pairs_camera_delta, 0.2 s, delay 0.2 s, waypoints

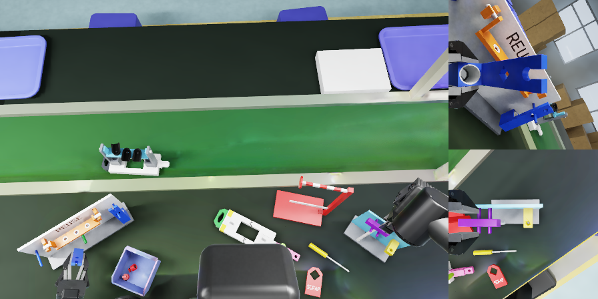R 475 216 1018, -7 48 88, -61 68 -41, 27. L -465 345 1110, -7 -80 60, 92 18 34, 29. Camera 1252, -2 -38 -92

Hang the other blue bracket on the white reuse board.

R: position x=+0 y=+0 z=+0 rotation rx=-0.1 ry=+0.2 rz=+0.3 grip=+1 | L: position x=-30 y=+26 z=+10 rotation rx=-5.2 ry=+4.4 rz=-16.1 grip=-29
